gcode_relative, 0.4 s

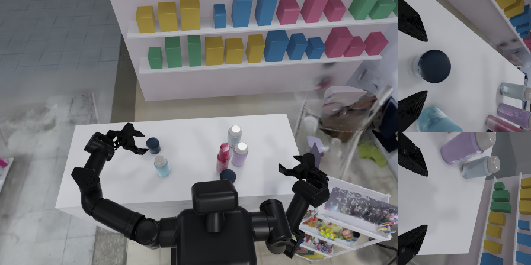R 382 -440 113, 75 33 -57, 40 -92 0, 95. L 549 326 92, 22 -68 -70, -95 -31 0, 95. Camera -125 40 1302, 52 -1 -86, -6 -100 -2

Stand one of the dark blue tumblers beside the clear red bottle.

T2 G91 G1 X7.3 Y-22.0 Z-29.2
